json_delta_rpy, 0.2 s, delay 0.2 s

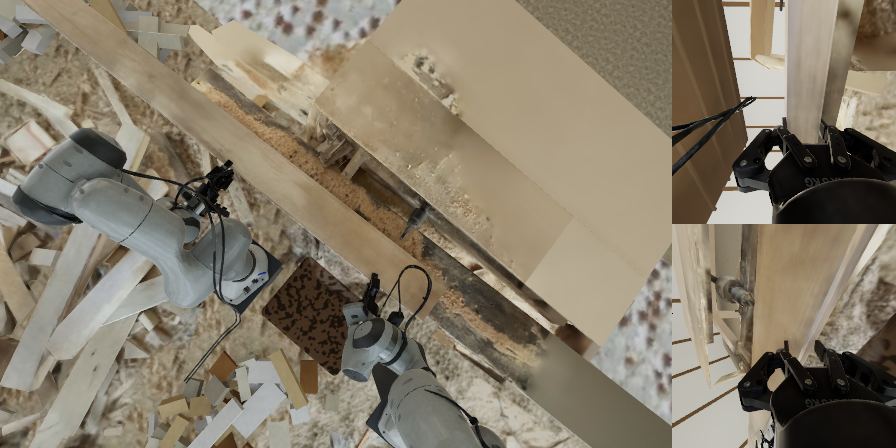R 232 -3 48, 66 24 -71, -67 -22 -71, 50. L 240 669 26, 100 0 -1, -1 0 -100, 53. Camera 196 127 1094, 11 9 -99, 63 -78 0

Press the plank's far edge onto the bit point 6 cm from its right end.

{"right": {"position": {"x": 0.2, "y": -0.1, "z": -0.8}, "grip": 0.58}, "left": {"grip": 0.21}}
